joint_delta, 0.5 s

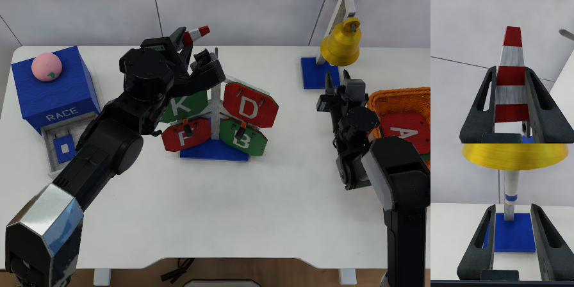R joints 9 142 -54 -82 -7 1, 557 -267 137, 100 2 -7, 2 -100 0, 36. L joints -31 116 -107 7 10 59, 485 73 391, 91 -33 -26, -37 -35 -86, 29. Camera 39 25 1035, 36 0 -93, -1 -100 0

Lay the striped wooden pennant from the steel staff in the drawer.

R500500500500500500501 L577442691551555144494
